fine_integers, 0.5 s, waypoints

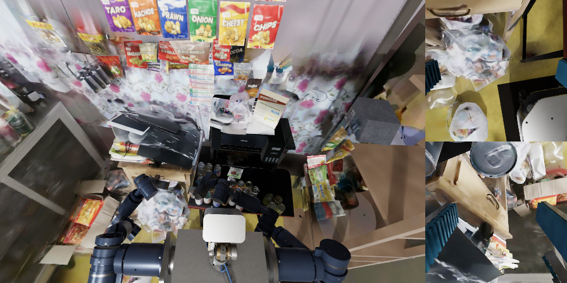R 447 139 154, 30 56 -77, -88 47 1, 63. L 434 353 173, 35 -7 -93, -16 -99 1, 92. Camera -94 42 1306, 62 -1 -79, 3 -100 3
44715,13863,15444,-12854,21602,4730,6348,43418,35260,17291,30428,-2458,5566,9157

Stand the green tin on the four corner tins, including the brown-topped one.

42150,963,18305,-8602,21787,3596,7576,49823,23274,18156,28619,-6286,6785,8997
